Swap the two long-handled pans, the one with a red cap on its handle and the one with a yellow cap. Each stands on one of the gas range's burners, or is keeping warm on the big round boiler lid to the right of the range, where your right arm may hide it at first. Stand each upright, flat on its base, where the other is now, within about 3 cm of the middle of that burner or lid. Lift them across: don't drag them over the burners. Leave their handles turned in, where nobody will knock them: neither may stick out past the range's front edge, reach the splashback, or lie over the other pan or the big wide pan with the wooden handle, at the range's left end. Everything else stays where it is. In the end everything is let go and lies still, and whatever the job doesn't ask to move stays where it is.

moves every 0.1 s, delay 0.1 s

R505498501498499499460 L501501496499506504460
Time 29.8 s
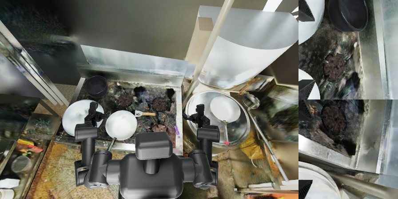C560 R580774390473560575595503531108e590760269 L415768385514558581598504480108e415758264

R511497502495498497460 L503502491498511507460
R514495504495497496460 L503505487497514509460
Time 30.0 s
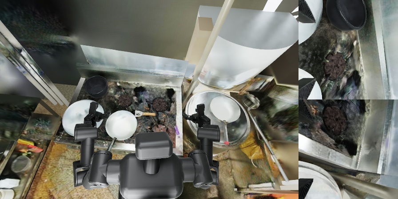C560 R582774389473564572595503532090e593759271 L415767384518559579596509472088e411756262

R513494504495496496460 L504506486497516510460
R515495503494497496473 L502506485497516510474
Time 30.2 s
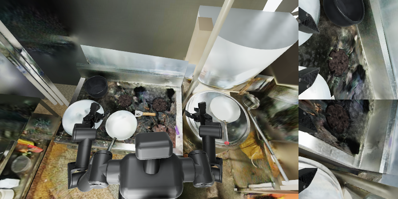C560 R585773390473567569594503535063e598756275 L417768381523561576591515461062e405752258

R516495504494497495484 L502506485497516510484
R516495504494497495493 L501506485497516510494
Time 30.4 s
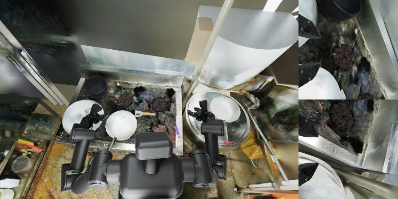C560 R588772390473571565593501537049e603752278 L418768378528564572584521450048e400747255

R517495503494497495500 L501506485497515511500
R517495503494498495500 L500506485497515511500
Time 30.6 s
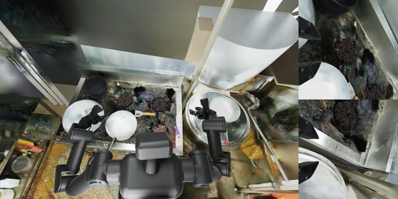C560 R591771391474575561592500539047e608748282 L418769375530567568576526440047e395742252

R517496503494498494500 L502506485497516510500
R518497502494499494500 L500506486498516510500
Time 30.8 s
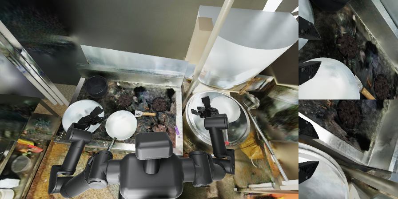C560 R593771391475577558592500540047e612744283 L419770373533569564568530433047e392739251

R520496502494499494500 L501506486498516509500
R521496502493500493500e527460513 L501506485497516509500
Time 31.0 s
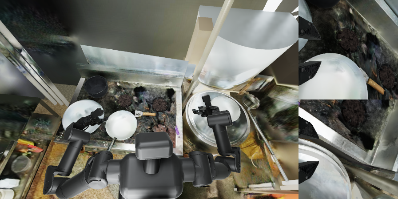C560 R597770391477581553591498542047e618736286 L420771370537573558555534423047e388733249

R521497502494500493500e522463513 L500505486497516510500
R522496502494500493500 L500505486498516510500
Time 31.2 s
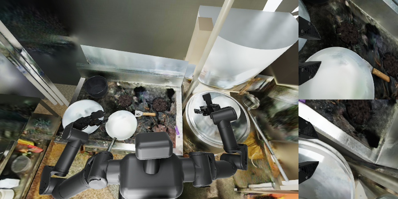C560 R601770391481585549591496542047e623729288 L421771367538576553542536417047e386729249

R519498501494499494500 L501505486498516510500
R519498501494500493500 L502506486498516509500
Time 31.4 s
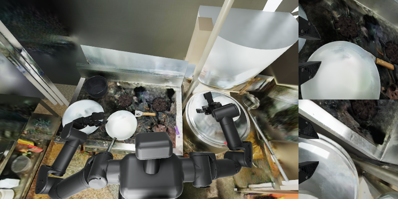C560 R605770391484588545590494543047e626723290 L421772364539579547529538412047e384726249

R518499500494500493500 L502505486499516509500
R519498500494501493500 L501506486499516510500
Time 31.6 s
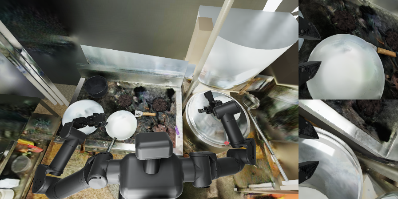C560 R608770390488591541590492543047e627717293 L422773361539582542516539409047e382723249

R519499500494501493500 L501505486498516510500
R520498500495501493500 L501505486498516509500
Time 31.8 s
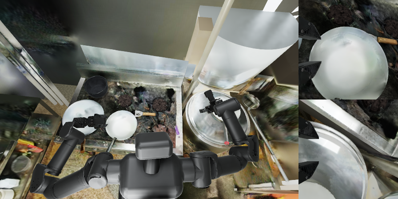C560 R611770390491592537590491543047e628714294 L422774358538584538505540408047e381721249

R518499499494501494500 L501505486499516509500
R518500499494502494500 L502505486499516509500
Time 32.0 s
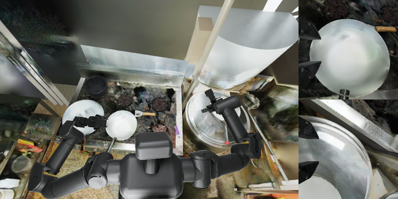C560 R615770390496594533590489543047e629709297 L423775355537587533491539408047e380718250

R518499500495502493500 L502505486499516509500
R519499499495502493500 L502505486499516509500
